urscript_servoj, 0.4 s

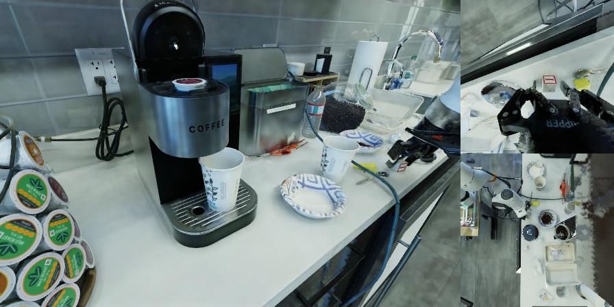R joints -8 9 -7 -144 -10 173 15, 534 -135 20, 32 -12 -94, 36 93 0, 63. Camera 338 618 373, 72 -48 -49, -55 -84 2
servoj([-0.1420, 0.1634, -0.1204, -2.5092, -0.1679, 3.0165, 0.2622])
rq_move(71)

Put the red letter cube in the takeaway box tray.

servoj([-0.1261, 0.1658, -0.1370, -2.5066, -0.1905, 3.0175, 0.2939])
rq_move(224)
